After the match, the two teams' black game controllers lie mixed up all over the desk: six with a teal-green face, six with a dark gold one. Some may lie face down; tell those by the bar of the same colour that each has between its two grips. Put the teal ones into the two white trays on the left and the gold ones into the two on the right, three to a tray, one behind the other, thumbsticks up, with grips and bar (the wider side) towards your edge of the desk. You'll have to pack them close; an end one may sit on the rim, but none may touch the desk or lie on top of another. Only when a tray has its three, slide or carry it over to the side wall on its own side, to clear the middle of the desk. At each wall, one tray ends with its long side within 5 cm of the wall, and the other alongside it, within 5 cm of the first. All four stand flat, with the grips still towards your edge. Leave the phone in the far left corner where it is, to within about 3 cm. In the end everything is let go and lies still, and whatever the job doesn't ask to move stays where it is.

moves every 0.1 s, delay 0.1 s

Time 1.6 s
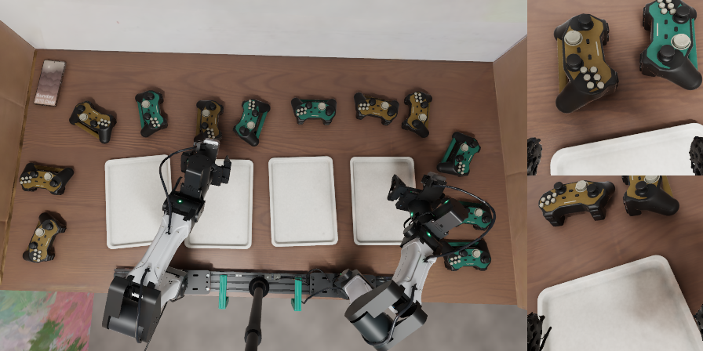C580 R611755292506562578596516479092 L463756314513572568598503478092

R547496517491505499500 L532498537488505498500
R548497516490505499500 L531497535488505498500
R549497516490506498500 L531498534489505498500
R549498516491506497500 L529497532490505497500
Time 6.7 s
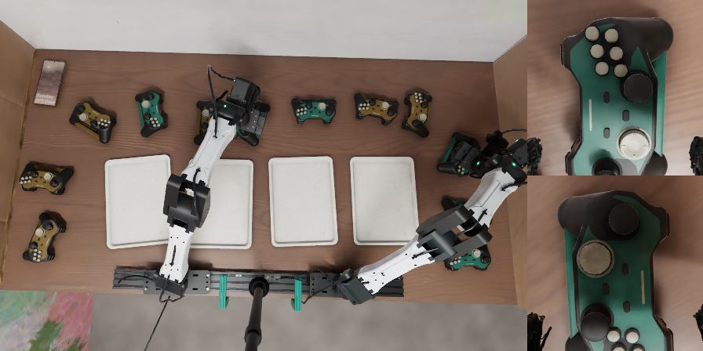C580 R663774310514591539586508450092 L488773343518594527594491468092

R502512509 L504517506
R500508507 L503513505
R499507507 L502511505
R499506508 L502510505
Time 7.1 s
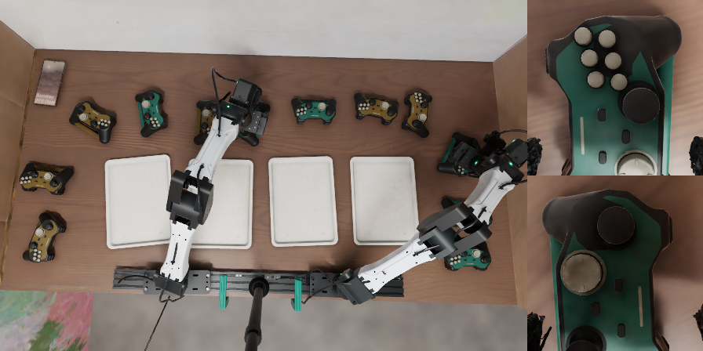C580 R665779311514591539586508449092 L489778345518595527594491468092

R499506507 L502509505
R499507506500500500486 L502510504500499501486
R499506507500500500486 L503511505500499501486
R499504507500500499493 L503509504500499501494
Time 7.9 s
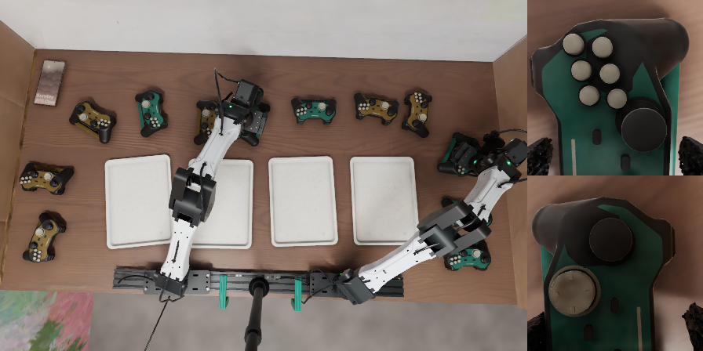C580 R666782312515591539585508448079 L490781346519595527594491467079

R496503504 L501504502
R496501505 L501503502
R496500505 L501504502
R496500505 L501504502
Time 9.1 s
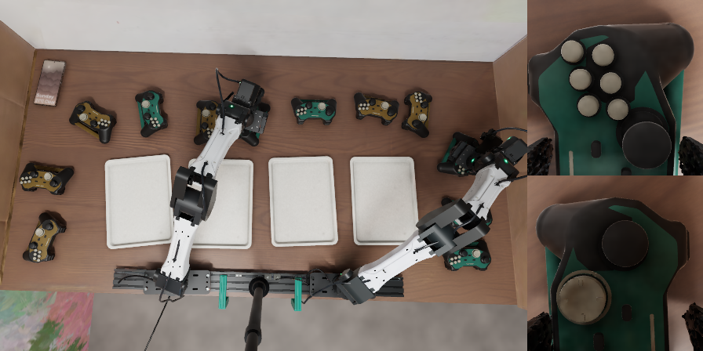C580 R666782314515591539585508449079 L491782347518595527594491468079

R500500500500500500460 L500500499500500500460
R500500499500500501460 L500500499500500499460
R500500499500500500460 L500500499500500499460
R500500499500500500460 L500500499500500499460
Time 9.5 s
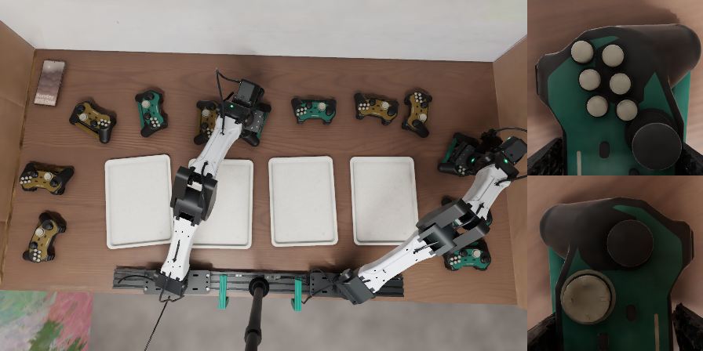C580 R666782314515591539585508449063 L491782347517594528595492469063

R497490496 L499490495
R494480494 L497480492
R491467490 L496466488
R489454487 L494452486
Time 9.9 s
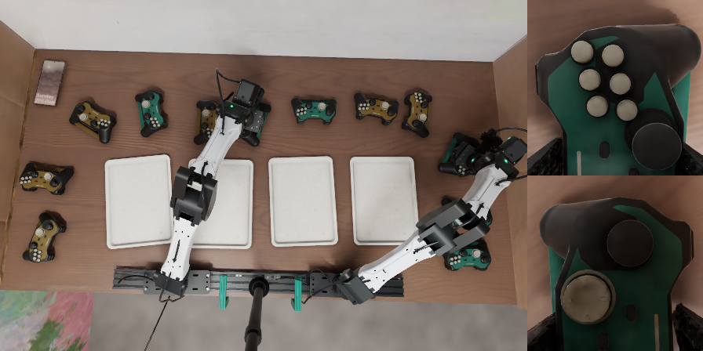C580 R664782313514592538585509448063 L490782345516595525595492469063

R488443487 L495440488
R490433491504499496490 L496431492505501498490
R485431492504498495490 L490433492506503498490
R480435491503496495490 L485436493507506498490
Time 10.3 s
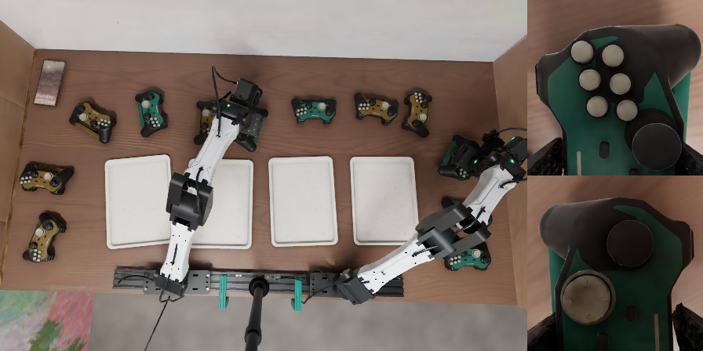C580 R660771309512593536585509448063 L487771339515597521595492469063

R470450491501492496490 L475448491506511498490
R461462494500489496490 L464461487504514499490
R454473496498485496490 L456475483502516500490
R452477497498484496490 L455483481501518500490
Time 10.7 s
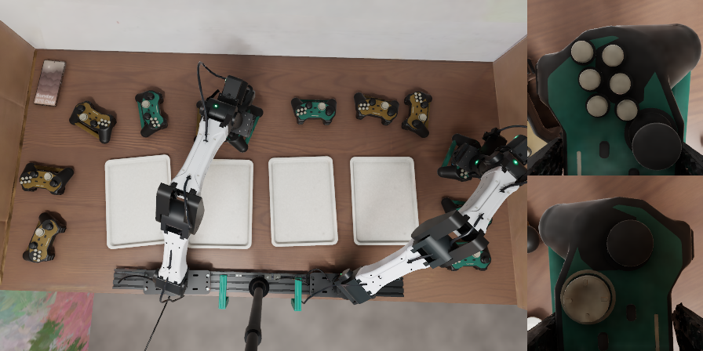C580 R650763307510593534588507454063 L478762336516596521592493460063

R453477496498483495490 L459483480502520500490
R455477495499484495490 L461480481503521499490
R456477495500484495490 L462479481504521498490
R456478495500484495490 L462479481504522498490
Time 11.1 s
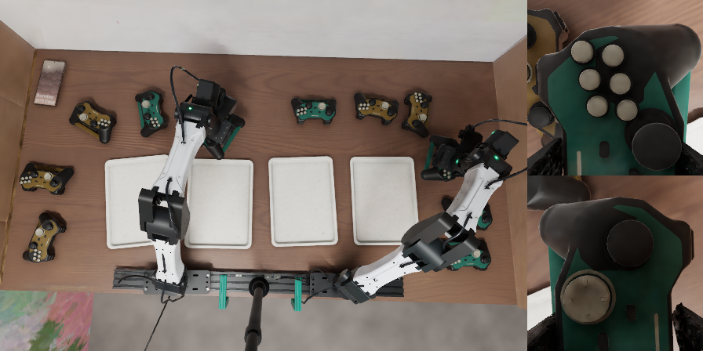C580 R635762307505595531594505467063 L464763330517597516584494447063

R456479495500483495490 L462481479503522498490
R456480495500483495490 L462483479503522498490
R455481495500483496490 L463483479503522497490
R455482494500484496490 L463483480504522497490
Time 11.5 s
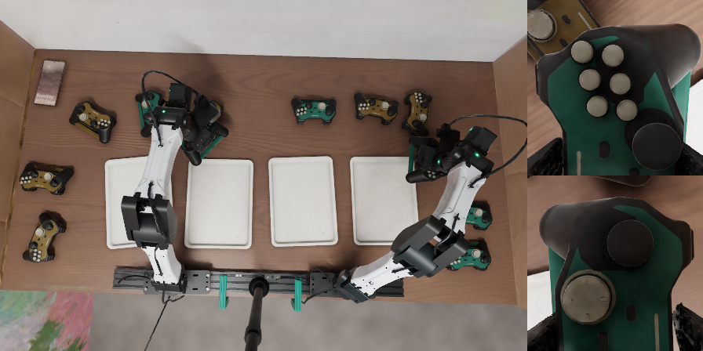C580 R621761307502596528598503483063 L450762325519598510574492433063

R455483493500484497490 L464483480504522497490
R455484492500484497490 L464484480504522496490
R455485492500484498490 L464484479504522496490
R454485491500484498490 L464485480505522496490
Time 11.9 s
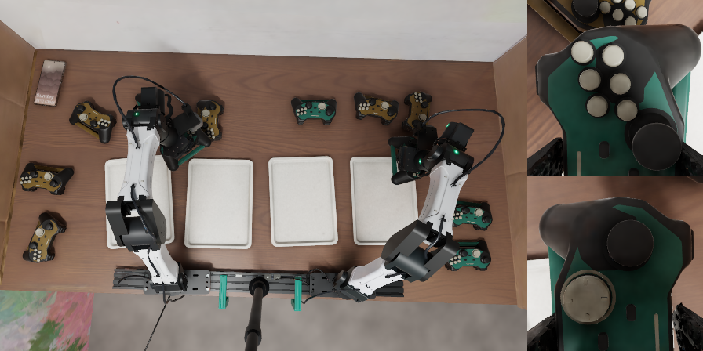C580 R607760307499597525600502498063 L436762320522597505561491421063

R454486491500484498490 L465485479505522496490
R455487490500484498490 L466485479505522496490
R456487491500484499490 L465485480506522496490
R456488490500484499490 L465485482506522495490
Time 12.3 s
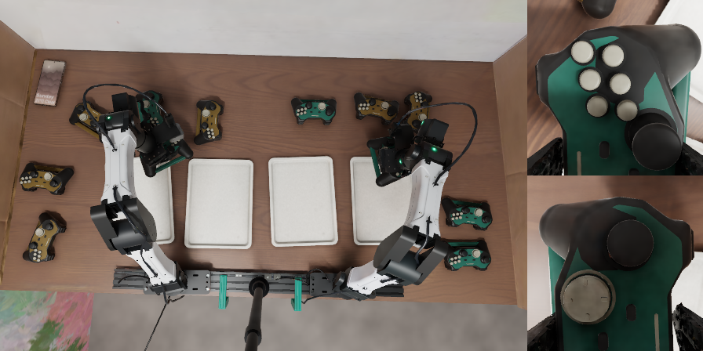C580 R592759307495597522599502514063 L423762313524597500546488412063

R456488490501484499490 L464486483506522495490
R455488489501484500490 L463486487507522495490
R456488489501484500490 L464491489507521495490
R456489490501484501490 L466495488505520495490
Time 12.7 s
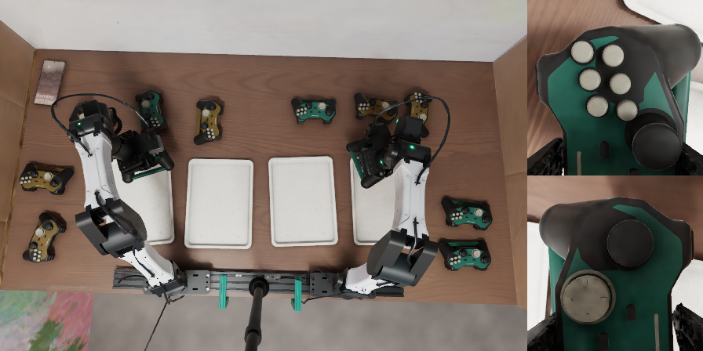C580 R578759306491598519596503529063 L410759307527596496529488405063

R456490489501484501490 L470500489505518496490
R455490489501484501490 L473503490505517496490
R455489488501484502490 L480510492504513497490
R455489489501484503490 L486515494503510498490
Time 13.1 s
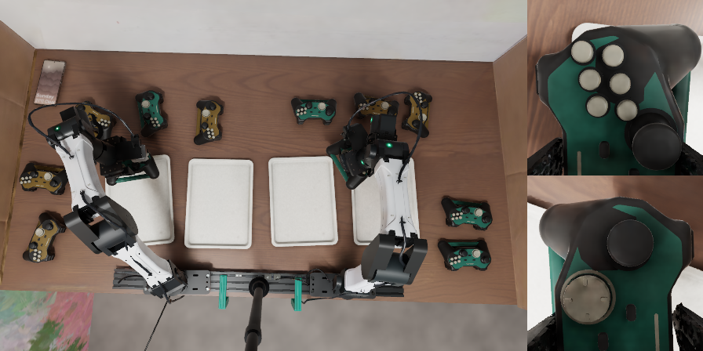C580 R563759306488598515590504544063 L401762303530595494515489402063

R455489489501484503490 L492518497503507498490
R454489490502484504490 L498520495501504498490
R453488491502484505490 L500521493499502497490
R454488492502484505490 L500519493499501497490
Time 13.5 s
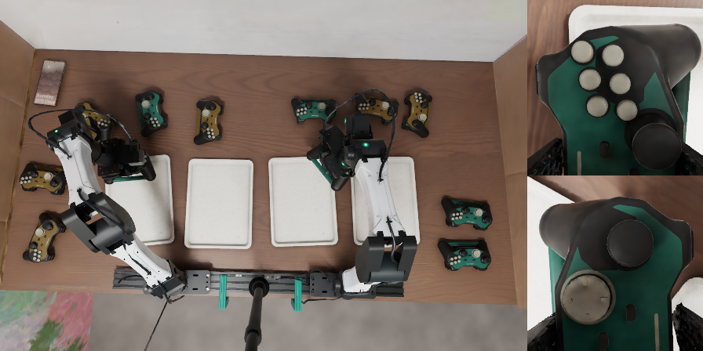C580 R549759305486598512582505557063 L399768304528596495510492401063

R454488493502484505490 L500517493499501497490
R453488495502484506490 L500516493
R452490497502484506490 L500515493
R451493496501484506490 L500514494
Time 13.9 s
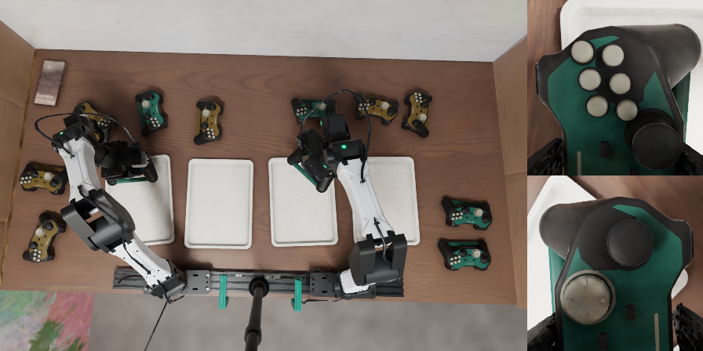C580 R535758304482598510572506569063 L399773304529596495509492401063

R453494495500484506490 L500512494
R453493495501484507490 L500511493
R452492495501484507490 L500511493
R453492495501484507490 L500510493
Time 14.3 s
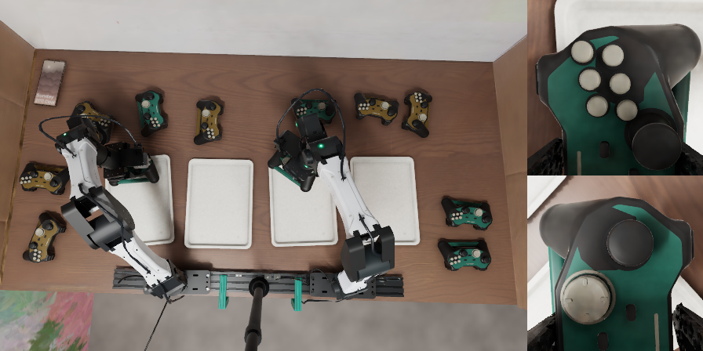C580 R521758303478597507560508579063 L399777304529596495509492401063

R452492495501484507490 L500507494
R453492494501484507490 L500504494
R453492494501483507490 L500502494
R453492493501483508490 L500502494
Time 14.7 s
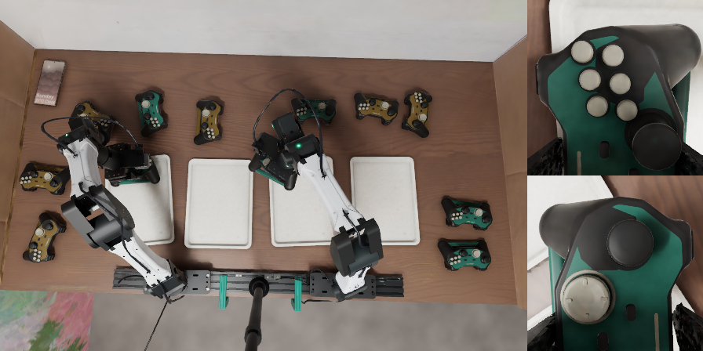C580 R506758303474596505548509588063 L399778304529596494509492401063

R453492493501483508490 L500502494
R453492493501483508490 L500501496
R452492493501483508490 L500500498
R452492492501483508490
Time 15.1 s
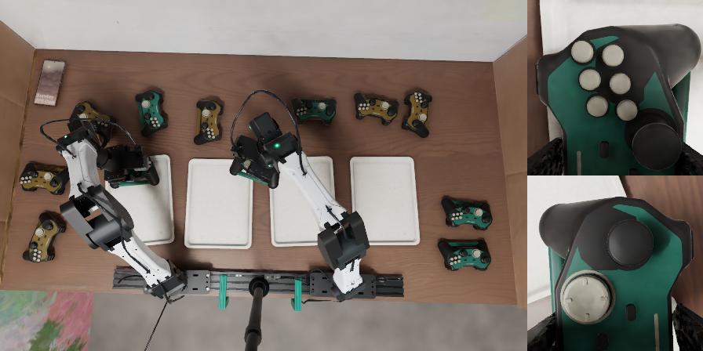C580 R492759303470595502533509594063 L398779303530595494509491401063

R453492492501483508490 L502499500
R453492491501483508490 L502499500
R455492492501484508490
R457493492501485508490
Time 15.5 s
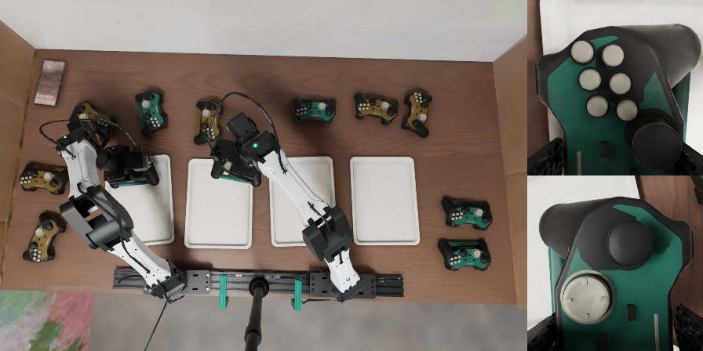C580 R477759303466594499519508598063 L398778303530595494508491401063

R463498492501486508490
R468503492500488507490
R477509493500490506490
R482511496500492506490
